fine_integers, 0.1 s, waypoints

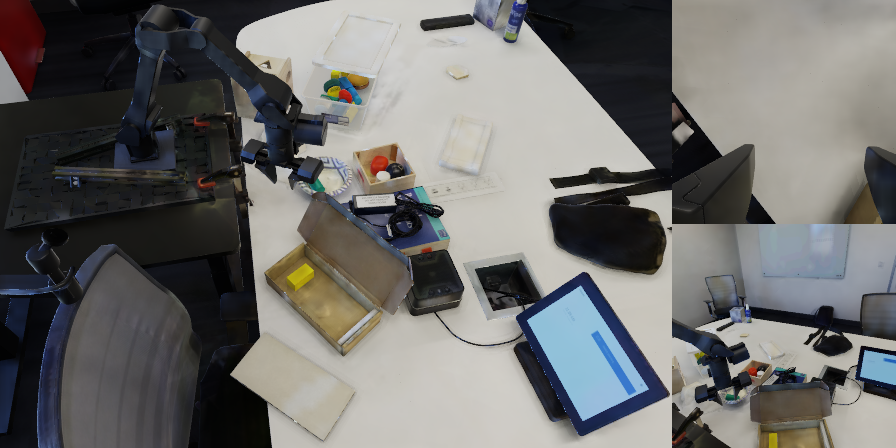R 313 -142 147, 0 0 -100, 81 -59 0, 44. Camera 243 -975 1045, 14 60 -79, 97 -22 1
31349,-14209,14737,28005,14172,-71,4424

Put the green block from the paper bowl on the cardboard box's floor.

35396,-10011,13737,24525,19476,-158,4394
